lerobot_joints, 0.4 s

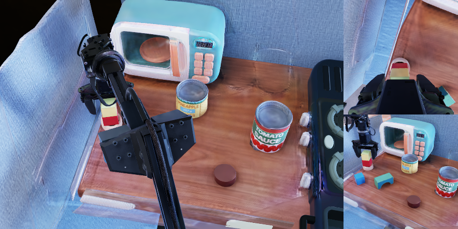R joints 32 40 -24 0 70 13, 374 240 65, 1 1 -100, 34 -94 0, 55. Camera -108 13 730, 58 12 -80, 21 -98 0
{"j1.pos": 32.5, "j2.pos": 40.0, "j3.pos": -23.5, "j4.pos": 0.4, "j5.pos": 70.2, "j6.pos": 12.6, "grip.pos": 98}

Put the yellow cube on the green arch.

{"j1.pos": 32.5, "j2.pos": 40.0, "j3.pos": -23.5, "j4.pos": 0.4, "j5.pos": 70.2, "j6.pos": 12.6, "grip.pos": 0}
